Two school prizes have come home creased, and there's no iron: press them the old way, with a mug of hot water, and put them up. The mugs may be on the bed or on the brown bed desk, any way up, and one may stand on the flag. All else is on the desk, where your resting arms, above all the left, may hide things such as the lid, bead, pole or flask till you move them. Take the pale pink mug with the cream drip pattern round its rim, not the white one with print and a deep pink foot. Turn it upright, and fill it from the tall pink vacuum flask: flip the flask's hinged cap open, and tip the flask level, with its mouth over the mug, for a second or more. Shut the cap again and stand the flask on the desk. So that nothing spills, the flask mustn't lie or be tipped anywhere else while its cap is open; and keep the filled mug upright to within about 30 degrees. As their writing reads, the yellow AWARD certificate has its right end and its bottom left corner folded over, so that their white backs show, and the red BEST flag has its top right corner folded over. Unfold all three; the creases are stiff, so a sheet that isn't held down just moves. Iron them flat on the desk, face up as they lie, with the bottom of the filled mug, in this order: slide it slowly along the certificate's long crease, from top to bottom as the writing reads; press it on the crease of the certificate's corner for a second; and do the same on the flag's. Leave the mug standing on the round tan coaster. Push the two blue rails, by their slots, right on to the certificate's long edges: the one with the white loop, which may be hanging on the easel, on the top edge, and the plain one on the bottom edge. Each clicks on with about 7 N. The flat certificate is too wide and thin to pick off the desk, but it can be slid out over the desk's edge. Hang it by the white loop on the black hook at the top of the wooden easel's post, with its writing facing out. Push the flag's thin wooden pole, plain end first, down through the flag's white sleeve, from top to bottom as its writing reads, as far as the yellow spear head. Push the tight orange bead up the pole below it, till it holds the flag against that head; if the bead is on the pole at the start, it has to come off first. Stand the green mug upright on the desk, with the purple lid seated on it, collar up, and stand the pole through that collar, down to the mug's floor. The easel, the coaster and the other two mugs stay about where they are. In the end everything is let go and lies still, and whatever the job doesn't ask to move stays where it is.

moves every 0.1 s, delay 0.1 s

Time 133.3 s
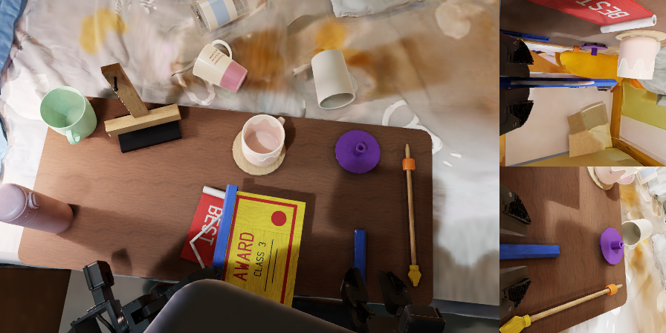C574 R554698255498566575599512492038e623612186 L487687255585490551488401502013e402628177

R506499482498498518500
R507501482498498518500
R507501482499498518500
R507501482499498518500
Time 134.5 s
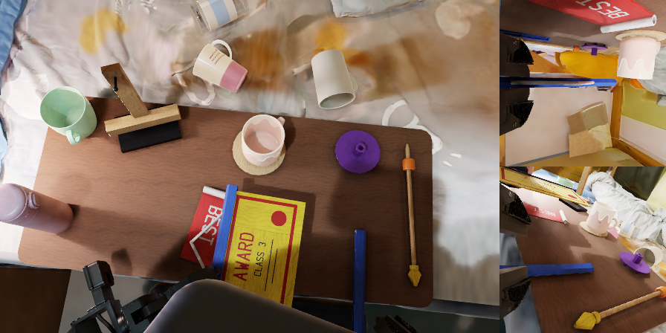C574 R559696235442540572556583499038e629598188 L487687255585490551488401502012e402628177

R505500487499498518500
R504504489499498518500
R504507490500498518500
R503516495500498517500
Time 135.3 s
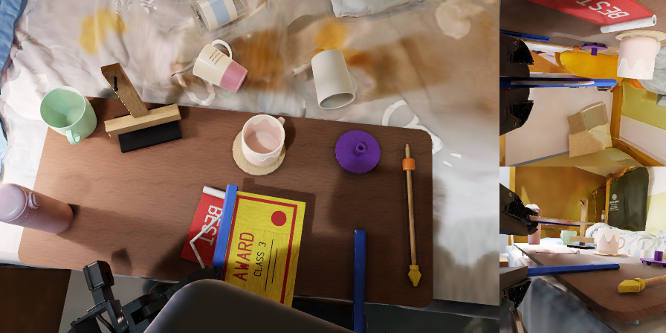C574 R560703227427508567511599500038e622614183 L487687255585490551488401502013e402628177

R501512502500500504500
R500510503500500503500
R500508503500500503500
R499507502500499503500
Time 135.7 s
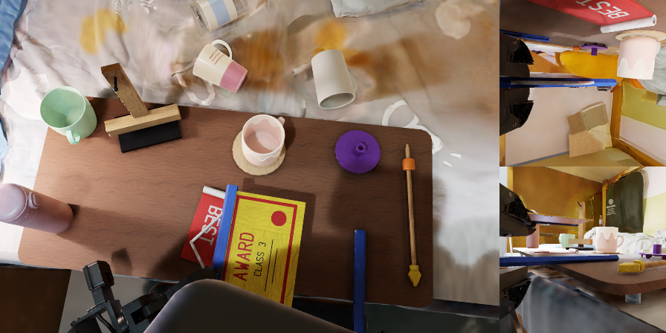C574 R560708228426504568505600500038e617620182 L487687255585490551488401502013e402628177

R500507502500499503500
R500507502500500503500
R500505501
R500502501
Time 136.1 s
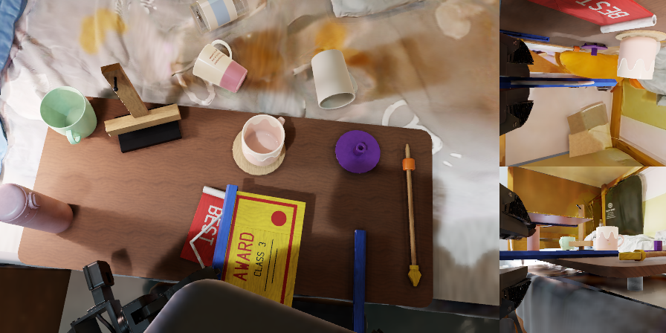C574 R560710228426501567501600500038e615624183 L487687255585490551488401502013e402628177

hold
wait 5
R493501506
R487501513
R484500517
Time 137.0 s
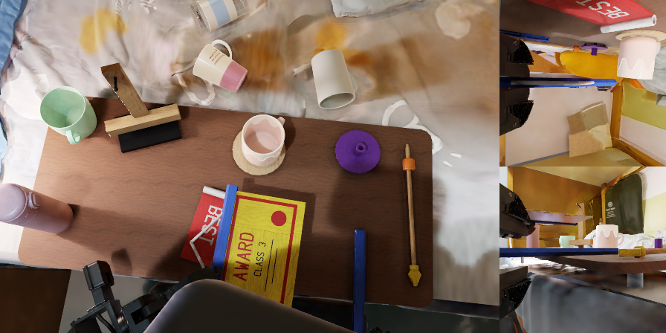C574 R559711230426501567501600500038e614625183 L487687255585490551488401502013e402628177

R484500517
R484500518501499501500
R484500518
R491500512500500500462
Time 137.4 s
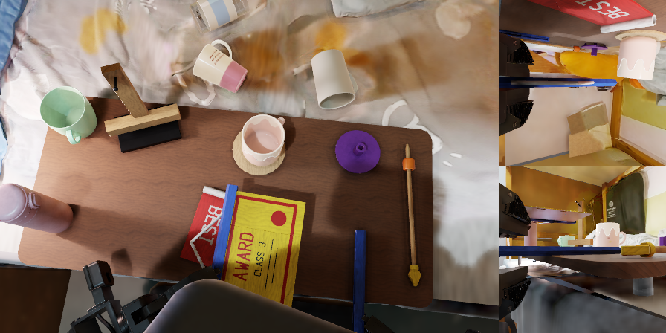C574 R553712236425500566501600500038e613627185 L487687255585490551488401502013e402628177

R497499504500500500462
R500499501500500500472
R501500500500500500489
R501500500500500500489
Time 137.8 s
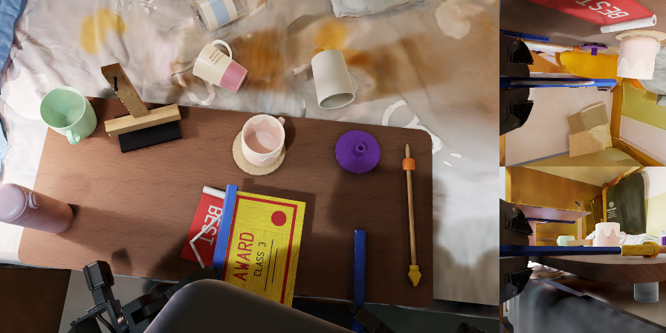C574 R551712238425500566500600500013e614626185 L487687255585490551488401502013e402628177

R501500501500500500489
R500478501
R499457501
R493447502
R485447504500501501490
R477460508501503501490e510479496
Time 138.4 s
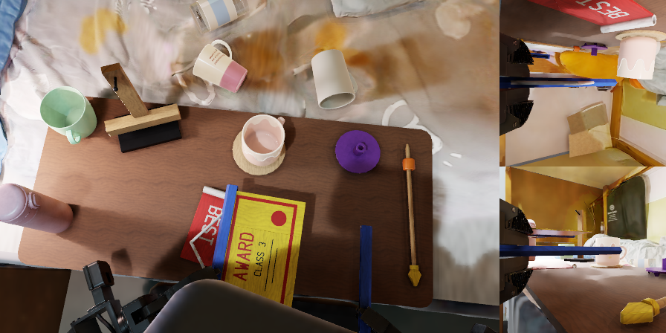C574 R550699239425501566501600500013e621616185 L487687255585490551488401502013e402628177

R471474511501504501490e500495492
R471481513500504502490
R472485513500503501490
R474489512501503501490
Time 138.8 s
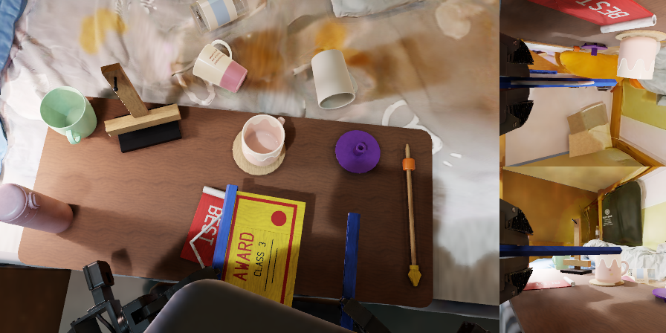C574 R539687244428500570501600500013e623612184 L487687255585490551488401502013e402628177

R478491510
R482494508500502500490
R485496506
R487497503
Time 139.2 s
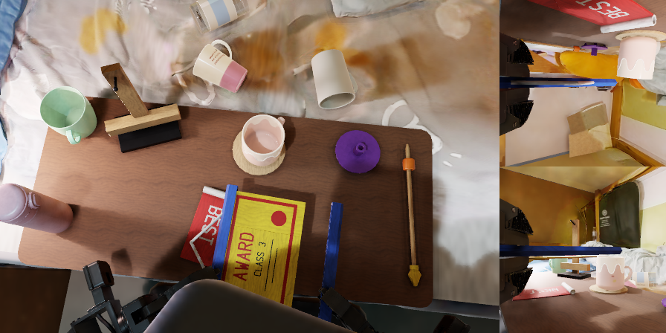C574 R530684248430500572501600501013e621615182 L487687255585490551488401502013e402628177

R490498502
R492498503
R493499503
R493499502
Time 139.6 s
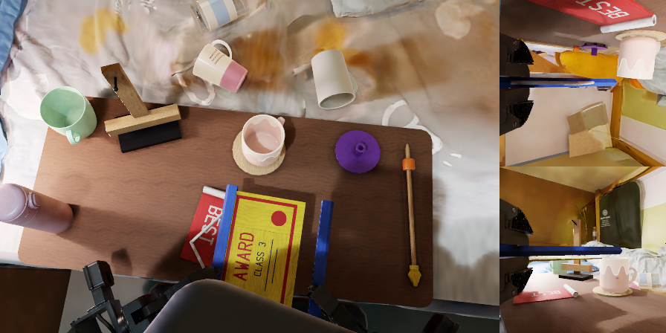C574 R527684248430500572501600501013e619617181 L487687255585490551488401502013e402628177

R492499502
R493499502
R497499502
hold
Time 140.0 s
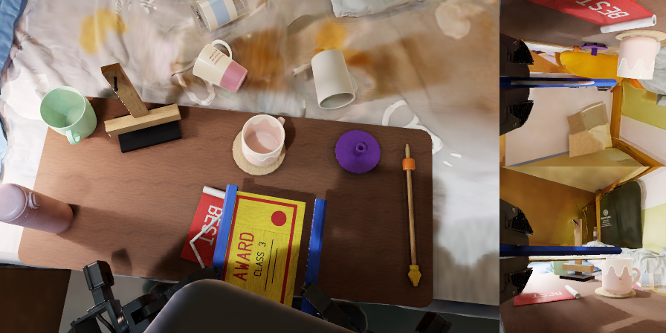C574 R524684249430500572500600501013e618619180 L487687255585490551488401502013e402628177

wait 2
R497506502
R495513503
R492511502
R491506501
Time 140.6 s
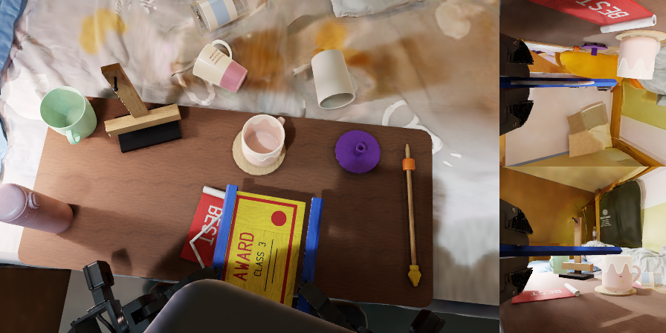C574 R522686250431499572500600501013e616621180 L487687255585490551488401502013e402628177

R490502501
R490501501499499500490
R491500501
R491499501
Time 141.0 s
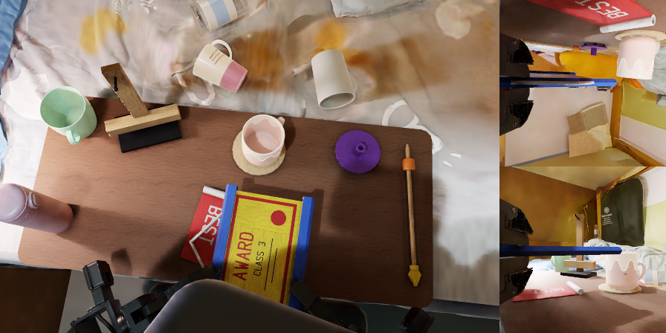C574 R519687251430500572501600500013e614624180 L486687255585490552488401501013e402628177

R491499500 L501500498
R491499499 L502500498
R490499498 L502500498
R491499499 L502500499
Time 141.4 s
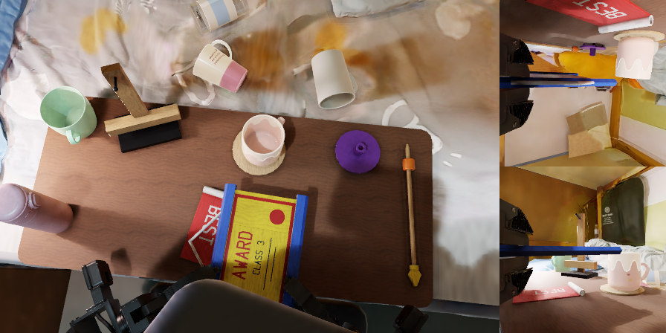C574 R516687252430500572501600500013e613625179 L486687255585491552488401501013e402628177

R493498499 L502499498
R494497498 L503499497
R495497497 L504499496
R495497497 L504499496
R495497497 L504499497
R495497497 L504499497
R495497497 L504499496
R495497497 L504499496
R495497497 L504499496
R495497497 L504499497
R495497497500498502523 L504499497
R495497497500498502523 L504499496
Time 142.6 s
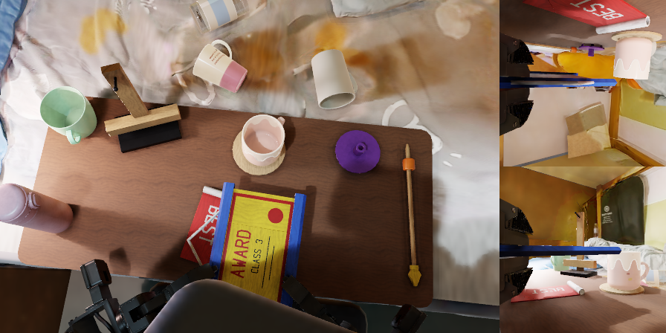C574 R515688252430501572501600500014e612626179 L485687256585491552489401501012e402628177

R496498498500499501519 L503499497
R499500500500500500508
hold
hold
